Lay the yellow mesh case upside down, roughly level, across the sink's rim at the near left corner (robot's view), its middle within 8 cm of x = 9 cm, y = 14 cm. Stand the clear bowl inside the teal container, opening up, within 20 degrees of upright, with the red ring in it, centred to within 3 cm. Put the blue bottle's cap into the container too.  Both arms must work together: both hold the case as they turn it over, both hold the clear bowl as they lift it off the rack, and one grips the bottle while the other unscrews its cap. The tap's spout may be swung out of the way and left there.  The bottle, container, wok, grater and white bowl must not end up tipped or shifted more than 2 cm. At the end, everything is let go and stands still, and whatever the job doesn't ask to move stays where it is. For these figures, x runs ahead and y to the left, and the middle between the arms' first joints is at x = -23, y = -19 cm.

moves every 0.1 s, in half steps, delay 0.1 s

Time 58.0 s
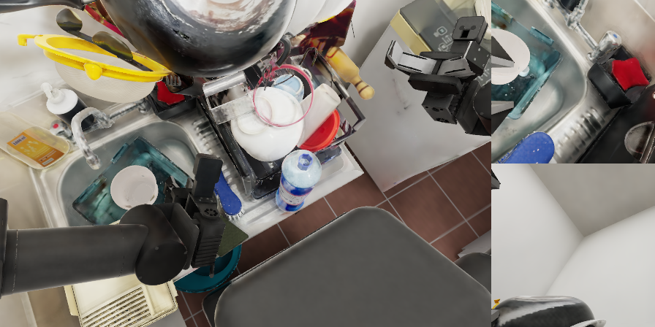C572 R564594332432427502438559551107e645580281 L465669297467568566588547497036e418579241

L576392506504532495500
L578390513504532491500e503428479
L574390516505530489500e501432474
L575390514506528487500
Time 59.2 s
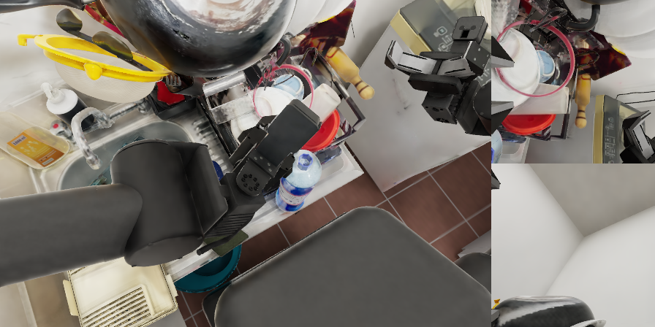C572 R564594332432427502438559551107e645580281 L519624311544555571575521438036e421561240

L526498511501510494500e501528513
L510500502
hold
hold
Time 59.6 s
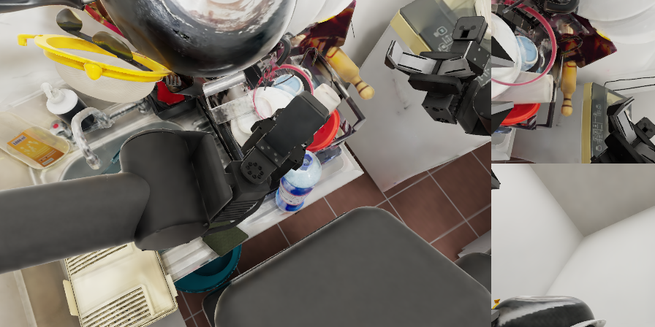C572 R564594332432427502438559551107e645580281 L523624313548553570573519435036e423565243

hold
L508510510
L517516521501498498500
L523522526
L523526526
L522524525501498498500
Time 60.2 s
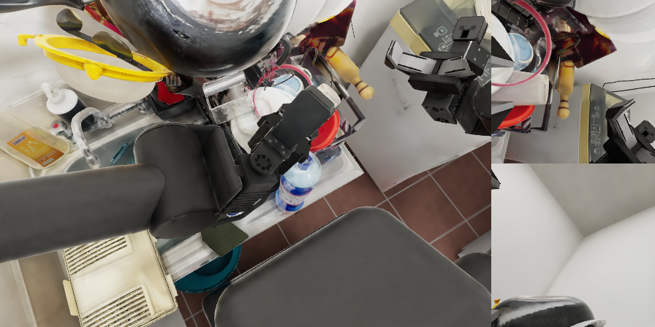C572 R564594332432427502438559551107e645580281 L526627318548552570574519436036e425568247

L521522522e515532524
L512516512500500500464
L505506504500500500464
L500500500500500500478
